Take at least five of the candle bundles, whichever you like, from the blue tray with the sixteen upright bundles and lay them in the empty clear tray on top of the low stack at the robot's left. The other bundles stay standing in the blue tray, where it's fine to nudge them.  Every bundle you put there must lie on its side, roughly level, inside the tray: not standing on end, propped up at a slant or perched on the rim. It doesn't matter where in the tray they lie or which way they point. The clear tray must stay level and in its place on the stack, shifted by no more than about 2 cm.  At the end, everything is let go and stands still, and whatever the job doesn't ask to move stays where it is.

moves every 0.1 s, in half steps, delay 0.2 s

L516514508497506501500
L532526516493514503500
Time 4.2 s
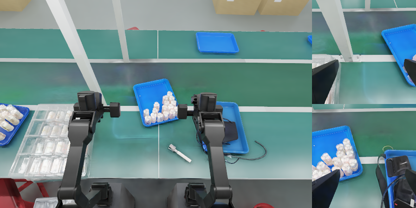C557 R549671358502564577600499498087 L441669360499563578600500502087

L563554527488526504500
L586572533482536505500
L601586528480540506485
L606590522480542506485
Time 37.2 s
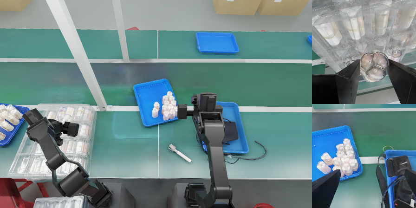C557 R549671358502564577600499498086 L384704351492579560401486505031

L494532498
L500520500
L500514500
L500506500502500501515
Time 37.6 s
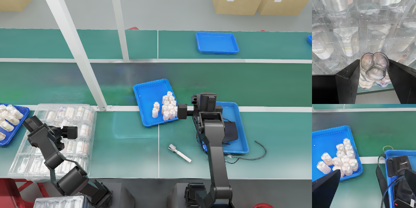C557 R549671358502564577600499498086 L381712349490579560401490496031

L500506500500500500515
L498504499500500500514
hold
hold
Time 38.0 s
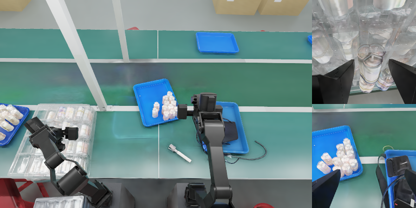C557 R549671358502564577600499498086 L381714349489579560401490496045

hold
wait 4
L501478496
L501454496
L538442511497520512500
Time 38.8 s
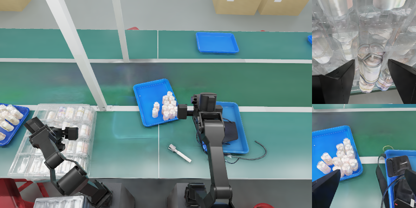C557 R549671358502564577600499498086 L381713349489579560401490496044

L577444525491542525500
L616468535487564537500
L630490535487572542500
L638506531489578546500
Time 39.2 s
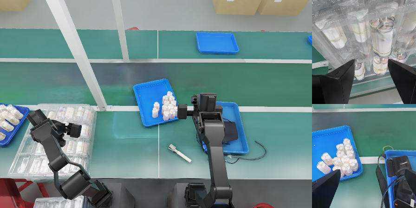C557 R549671358502564577600499498086 L389704351492580560402483510044

L638510526490580548500
L638510524492586552500
L640508523496592557500
L637508525498596561500
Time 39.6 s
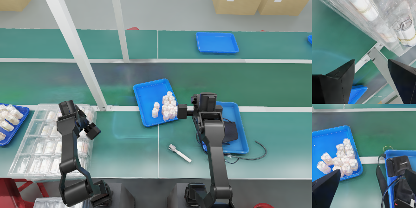C557 R549671358502564577600499498086 L419704358499583555437457565044

L639506529501598563500
L636504534505596565500
L637504540506596564500
L637504542507592562500
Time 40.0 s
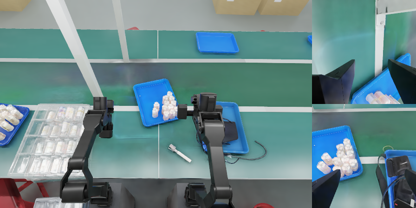C557 R549671358502564577600499498086 L446706363502584554512446583044

L633504542509586563500
L635510539513580561500
L636514537512578558500
L627522529511570553500
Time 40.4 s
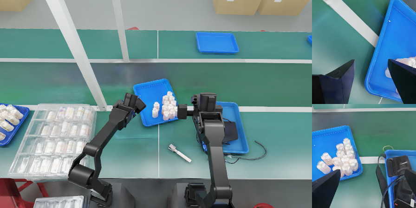C557 R549671358502564577600499498086 L473707372502582557578463550044

L617526522512560547500
L587528514510542533500
L557526511506528520500
L526522512503512509500
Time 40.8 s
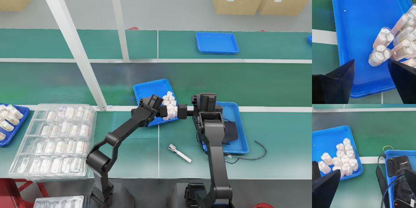C557 R549671358502564577600499498086 L497712377503578562600492505044

L513520509501506506500
L504510505
L502504501
L500500500
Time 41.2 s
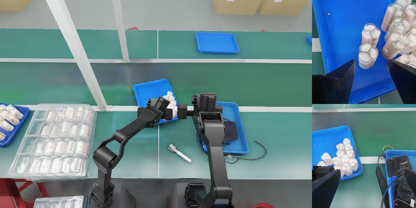C557 R549671358502564577600499498086 L503717379503577563600499496044

hold
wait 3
L500510512
L499524523
L501530532
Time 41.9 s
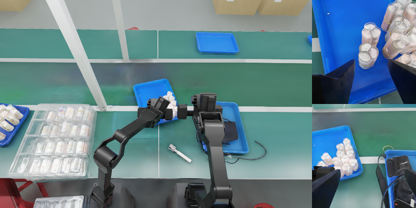C557 R549671358502564577600499498086 L503717379503577563600499496044

L502534533
L502526526
L502518516
L500510507500500500460
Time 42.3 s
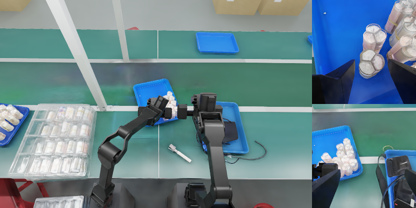C557 R549671358502564577600499498086 L503723385503578563600499496044

L499504504500500500460
L501502503500500500469
L504500501500500500471
L503498499500500500471
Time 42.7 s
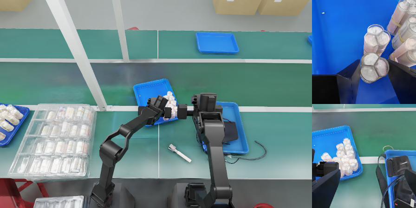C557 R549671358502564577600499498086 L502725387503577563600499496030

L501500498500500500472
L500500500
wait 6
L500478500
L500456500
L491416499501496496490
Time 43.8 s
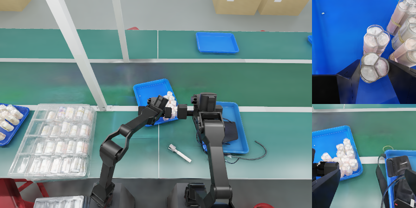C557 R549671358502564577600499498086 L503725387502578563600500496030

L482390495498492492490
L436406484492468468490
L393434473487444451490
L371464463482428440490
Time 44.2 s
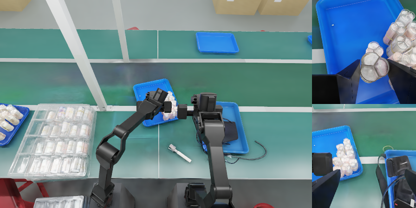C557 R549671358502564577600499498086 L500709386503578562600495502030

L371474456481424437490
L372486451484420434490
L369490452484416434490
L367492455485410435490
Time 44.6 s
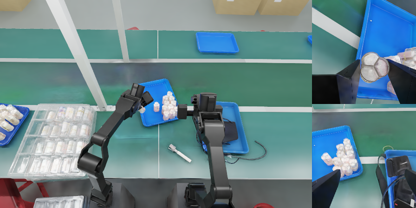C557 R549671358502564577600499498086 L475701378506583555577461550030

L366494457485406435490
L367498458488402435490
L369500459491402434490
L368502461494402436490
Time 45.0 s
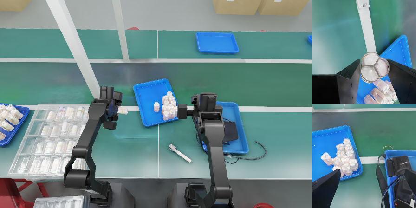C557 R549671358502564577600499498086 L449699369509585552509448585030

L366500460495402439490
L366502457498404441490
L369502455501406443490
L375510449505408446490
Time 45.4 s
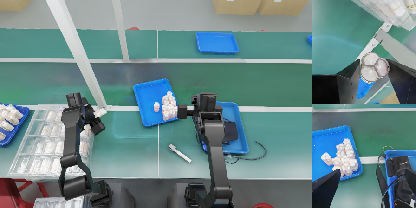C557 R549671358502564577600499498086 L422699361508584554434464565030

L379518444506410447490
L415538458505438463490
L448550473505462477490
L482550488501486491490
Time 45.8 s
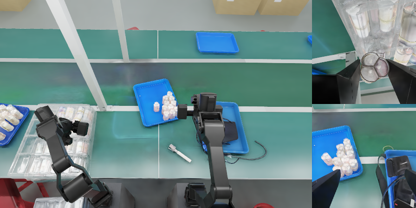C557 R549671358502564577600499498086 L400701352502581559402491516030

L493538496501494496490
L502524501
L500516500
L498508499502500501516
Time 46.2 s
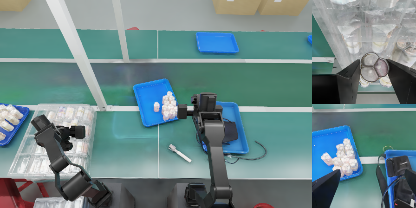C557 R549671358502564577600499498086 L394711349501580560400502499030

L499504497501500503516
L500500500500500500515
hold
hold
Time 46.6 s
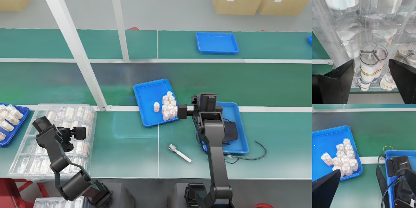C557 R549671358502564577600499498086 L394713349500580561400501499045

hold
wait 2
L501482498
L499464497
L500442493500500500540
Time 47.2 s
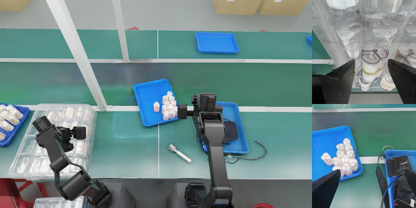C557 R549671358502564577600499498086 L394712349501580561400502499043

L501434491500500500540
L503442492500500500528
L503456495500500500507
L501470498
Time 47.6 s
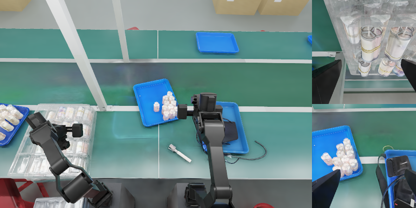C557 R549671358502564577600499498086 L394702347500580561400501499083

L503480499
L500490500
hold
hold
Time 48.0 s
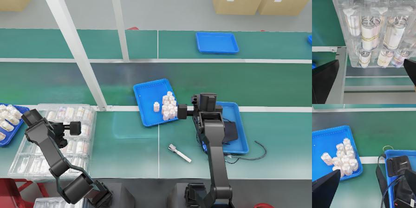C557 R549671358502564577600499498086 L394696347500579561400501499086

hold
hold
hold
hold
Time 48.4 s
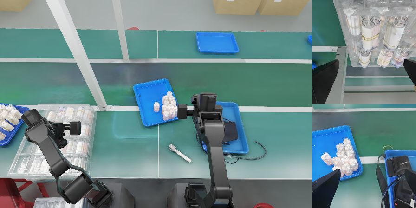C557 R549671358502564577600499498086 L394696347500580561400501499086

hold
hold
hold
hold
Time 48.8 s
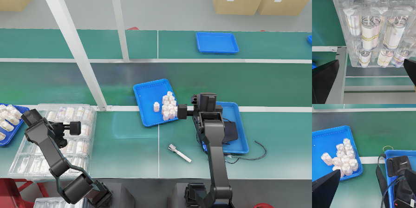C557 R549671358502564577600499498086 L394696347500580561400501499086

hold
hold
hold
hold
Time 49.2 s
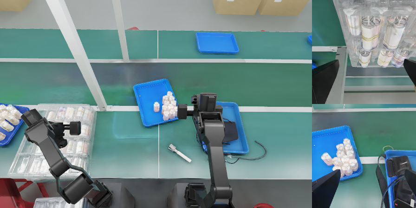C557 R549671358502564577600499498086 L394696347500580561400501499086

done
